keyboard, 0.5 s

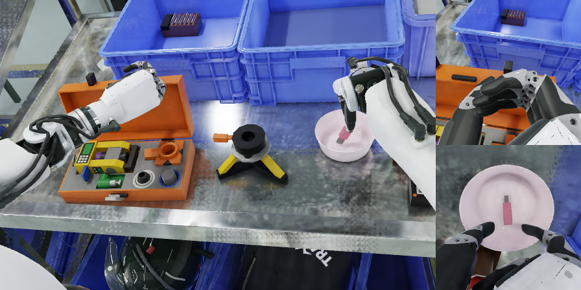R 128 654 626, 3 100 1, 1 -1 100, 30, tips 14 99 191, 12 158 201, -3 112 149, -21 118 147, -39 122 154. L -255 542 707, -2 56 83, 100 1 2, 33, tips 74 106 181, 67 165 186, 66 116 142, 83 113 134, 100 129 128. Camera 721, -14 72 67, 98 19 0

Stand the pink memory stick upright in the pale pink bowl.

R> f7 x4 L> x4
